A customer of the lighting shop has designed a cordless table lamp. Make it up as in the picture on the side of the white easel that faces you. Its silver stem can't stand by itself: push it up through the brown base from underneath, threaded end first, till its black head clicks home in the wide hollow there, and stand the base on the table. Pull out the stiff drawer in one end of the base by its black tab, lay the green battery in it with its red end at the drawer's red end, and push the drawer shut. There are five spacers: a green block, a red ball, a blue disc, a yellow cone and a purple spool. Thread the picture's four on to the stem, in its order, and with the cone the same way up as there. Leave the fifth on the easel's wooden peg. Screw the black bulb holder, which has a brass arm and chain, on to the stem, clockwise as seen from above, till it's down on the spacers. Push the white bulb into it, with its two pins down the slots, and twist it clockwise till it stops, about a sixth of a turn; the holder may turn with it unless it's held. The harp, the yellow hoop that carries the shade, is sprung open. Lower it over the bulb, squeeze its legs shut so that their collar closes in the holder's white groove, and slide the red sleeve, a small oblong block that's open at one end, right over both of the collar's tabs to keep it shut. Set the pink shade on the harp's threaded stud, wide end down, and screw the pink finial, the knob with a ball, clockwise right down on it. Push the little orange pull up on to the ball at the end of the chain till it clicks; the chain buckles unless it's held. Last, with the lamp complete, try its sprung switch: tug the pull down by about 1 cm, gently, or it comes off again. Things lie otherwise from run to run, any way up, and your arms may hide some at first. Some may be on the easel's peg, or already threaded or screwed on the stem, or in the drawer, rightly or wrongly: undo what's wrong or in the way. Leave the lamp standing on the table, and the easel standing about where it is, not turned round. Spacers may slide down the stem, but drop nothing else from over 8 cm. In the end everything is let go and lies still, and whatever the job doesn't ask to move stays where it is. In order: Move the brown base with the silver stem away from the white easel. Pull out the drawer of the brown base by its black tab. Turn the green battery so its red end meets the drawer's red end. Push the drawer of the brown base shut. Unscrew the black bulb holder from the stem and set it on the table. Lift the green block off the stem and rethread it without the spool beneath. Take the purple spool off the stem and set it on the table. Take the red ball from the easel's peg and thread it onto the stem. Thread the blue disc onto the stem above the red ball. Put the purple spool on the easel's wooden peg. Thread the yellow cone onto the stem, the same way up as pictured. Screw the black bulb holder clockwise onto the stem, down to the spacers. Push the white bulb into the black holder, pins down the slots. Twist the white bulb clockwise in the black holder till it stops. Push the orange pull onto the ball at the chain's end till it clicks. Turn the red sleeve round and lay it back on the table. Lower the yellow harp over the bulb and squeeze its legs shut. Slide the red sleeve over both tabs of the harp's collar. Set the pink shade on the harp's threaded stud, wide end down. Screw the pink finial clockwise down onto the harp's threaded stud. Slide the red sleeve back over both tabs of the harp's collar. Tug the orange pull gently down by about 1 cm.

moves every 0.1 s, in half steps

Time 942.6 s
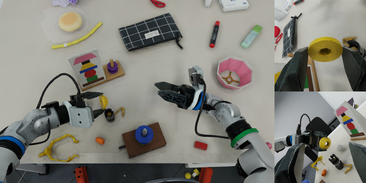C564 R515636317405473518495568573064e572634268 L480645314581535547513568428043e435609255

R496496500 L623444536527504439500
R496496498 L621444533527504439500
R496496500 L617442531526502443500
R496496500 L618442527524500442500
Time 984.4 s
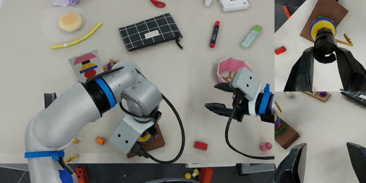C564 R548628306429556541550500587059e591592245 L505636289502600499423502564028e469586275

L495500506
L497500506
L498500504
L498500504
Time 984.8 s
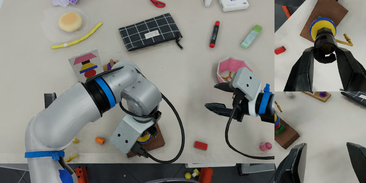C564 R548628306429556541550500587059e591592245 L505636289502600499423502564028e469586275

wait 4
L498500502502498502515
L498500502502498502515
L498500502500500502512
hold
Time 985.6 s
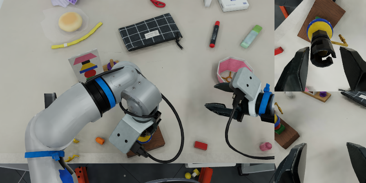C564 R548628306429556541550500587059e591592245 L504636290500600500423500564041e469586275

hold
L504498496
L505498494
L504498496498458498500
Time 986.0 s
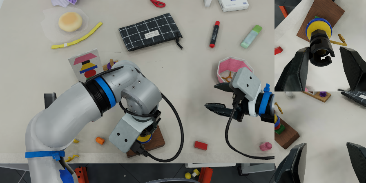C564 R548628306429556541550500587059e591592245 L504636290500600500421500562041e469585275

L502498496498416496500
L500498496498386496500
L501502494496378496500
L501504494496378498500
